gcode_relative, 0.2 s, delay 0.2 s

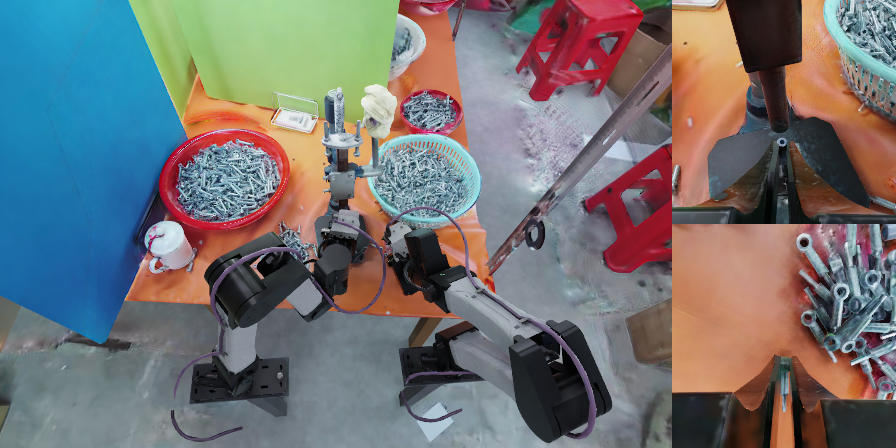R 207 -154 21, 55 25 -80, 44 -90 2, 6. L 329 -20 101, 98 -20 -5, -20 -98 -6, 5. Camera -154 24 894, 52 -3 -85, -7 -100 -1

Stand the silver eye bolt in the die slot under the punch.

T1 G91 G1 X0.4 Y0.0 Z0.2 A0.0 B-0.1 C0.1 S0.0
T2 G91 G1 X0.0 Y0.0 Z0.0 A0.0 B0.0 C0.0 S0.0
